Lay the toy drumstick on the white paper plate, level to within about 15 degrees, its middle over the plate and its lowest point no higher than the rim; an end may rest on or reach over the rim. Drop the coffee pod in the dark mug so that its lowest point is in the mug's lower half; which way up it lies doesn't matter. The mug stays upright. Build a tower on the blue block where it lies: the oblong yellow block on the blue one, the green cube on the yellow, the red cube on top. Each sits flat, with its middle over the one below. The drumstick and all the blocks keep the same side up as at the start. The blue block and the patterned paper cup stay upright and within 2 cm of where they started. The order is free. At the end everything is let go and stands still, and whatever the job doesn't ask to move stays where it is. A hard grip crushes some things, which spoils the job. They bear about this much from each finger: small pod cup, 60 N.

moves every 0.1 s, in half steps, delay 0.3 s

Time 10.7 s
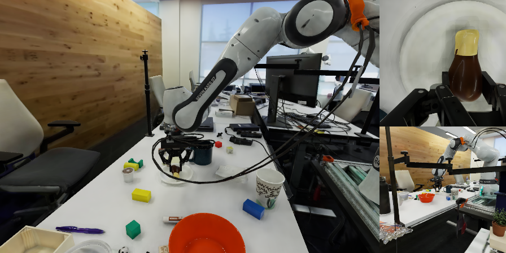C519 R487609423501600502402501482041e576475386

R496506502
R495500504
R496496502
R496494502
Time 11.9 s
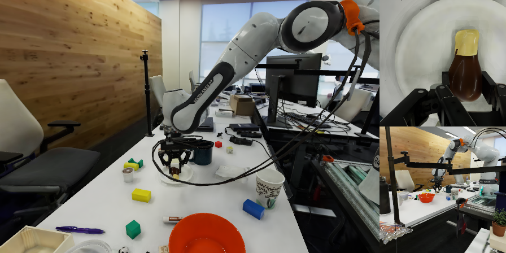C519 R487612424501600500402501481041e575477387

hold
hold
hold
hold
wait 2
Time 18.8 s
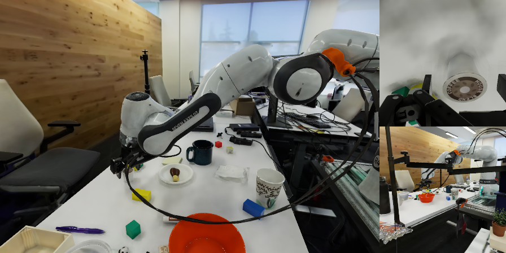C519 R440606411477594524432501427078e567507376

R498500503
hold
hold
R498502496
R498502496
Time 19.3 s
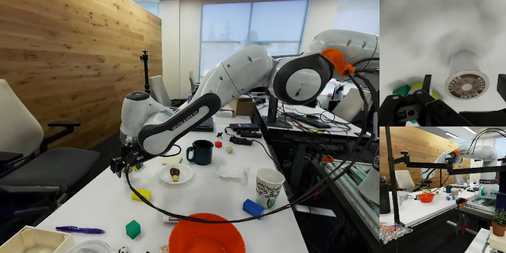C519 R440606412476594524431501427078e567507376

R498500496
hold
hold
hold
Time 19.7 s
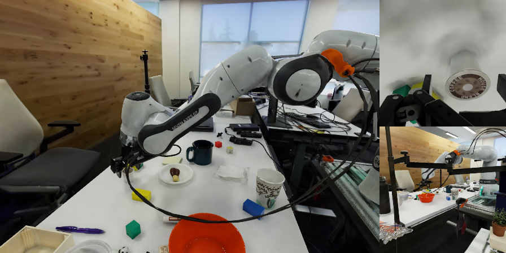C519 R440606412476594524432501427078e567508376

R499502497499500502460
R499502497499500502460
R499502497499500502460
R498502499500500500460
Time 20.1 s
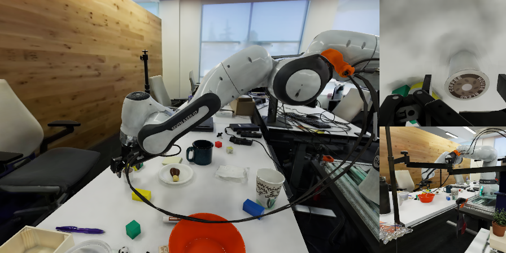C519 R440606412476594523432501427077e567508376

R500502500500500500460
R500502500500500500460
R502478501500500500460
R502456501500500500460
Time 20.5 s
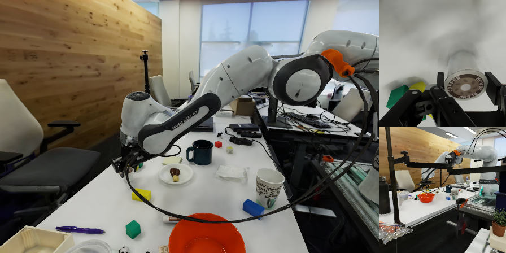C519 R440606412476594523432500427051e567508376

R511418504500502500490
R521388507501504498490
R543368513500508496490
R563364518500510496490
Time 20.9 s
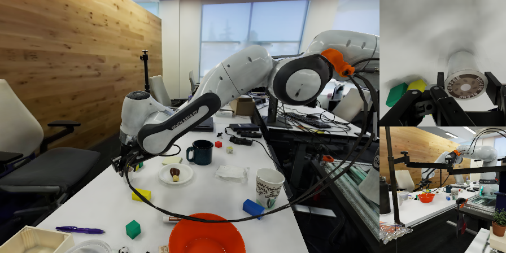C519 R439604412474594523432499427051e567506376

R586380524500512493490
R599400529500512493490
R612428534500514493490
R621448537500514496490
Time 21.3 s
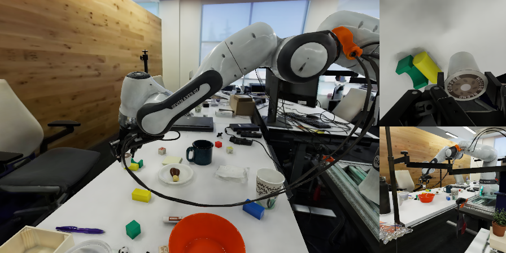C519 R439588414473593524431498428051e568493376

R625468539500514496490
R629480540500514496490
R629484540500514496490
R628484539499514497490
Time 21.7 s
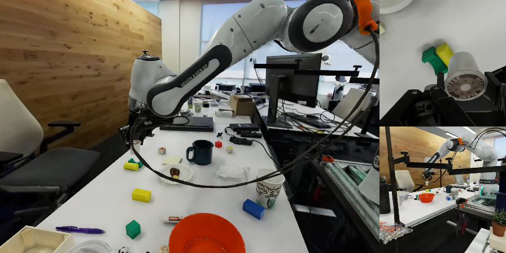C519 R448578419475594524429499430051e573476377

R625482539501514498490
R623480538501514498490
R621480537501514498490
R620480536501514498490
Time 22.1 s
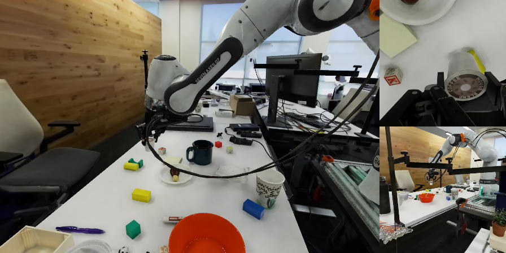C519 R462578426477594525426499433051e578466379

R619480538501514498490
R619480538501512498490
R617480537501512498490
R616478539503512499490
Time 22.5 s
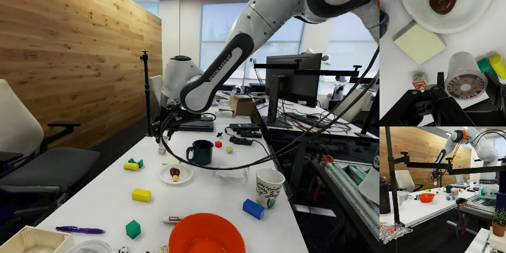C519 R475578433478594526423499436051e583459380

R614478538503510499490
R614478538503510499490
R613480537501510498490
R613482537501508498490
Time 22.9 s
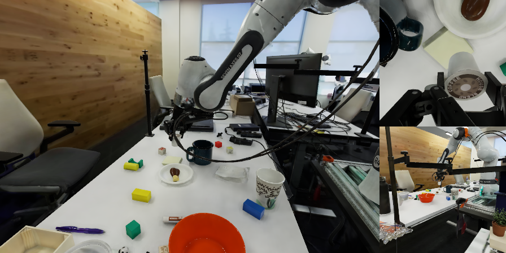C519 R488578439480594527420500440051e588453381

R613484537501508498490
R611488536503506499490
R586488524
R573500517502504501490
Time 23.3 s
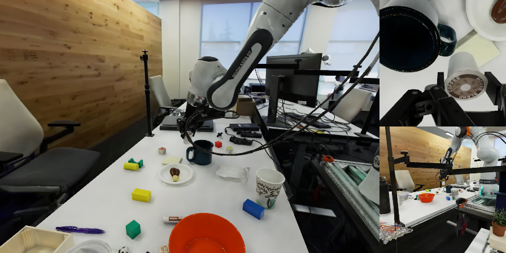C519 R501578446481594527417500444051e593449383

R562508513
R558514512
R547518511
R534518508
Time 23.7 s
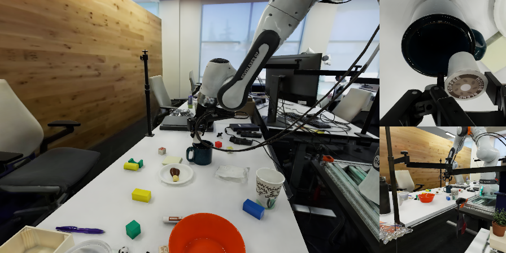C519 R511580450481594528416499446051e596446384

R522520506
R516520505
R513520505
R512518507
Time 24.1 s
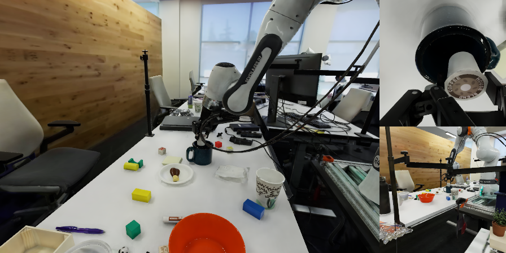C519 R516583451481594528415499447051e597447386

R511516509
R511514509
R510508510
R510504510
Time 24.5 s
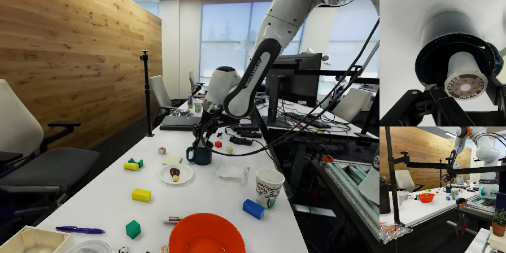C519 R517587451481594528415499447051e595448386

R509498512
R507496511
R507494511
R507494511
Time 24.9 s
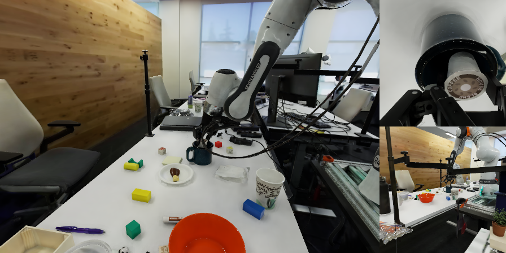C519 R517589450481594527416499446051e594449387

R507496508
R504496505
hold
R500498496
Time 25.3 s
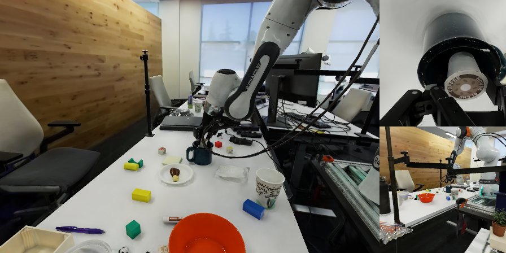C519 R518588452481594528416499446051e594449387

R499498495
R500498496
hold
hold
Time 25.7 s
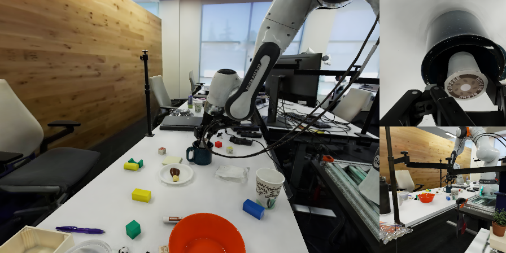C519 R518588452481594529416500446051e594449387

hold
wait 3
R501498498499500497514
R501498498499500497514
R501498498499500497514
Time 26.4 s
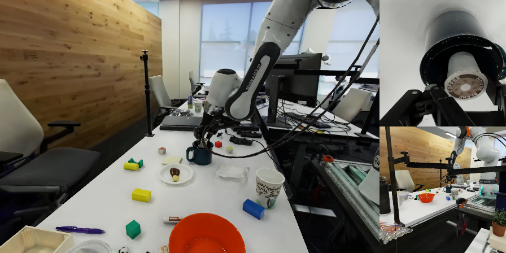C519 R518588452481594529415500447051e594449386

R503498499499500497507
R501476498
R502454497
R486436480499506497500
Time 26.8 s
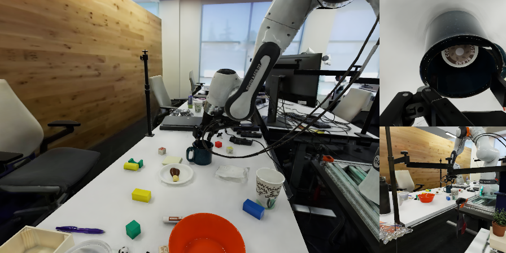C519 R518588452481594529415500447064e594449386

R474430462499512497500
R461444443498518499524
R450462430498520499524
R446482430499522497521
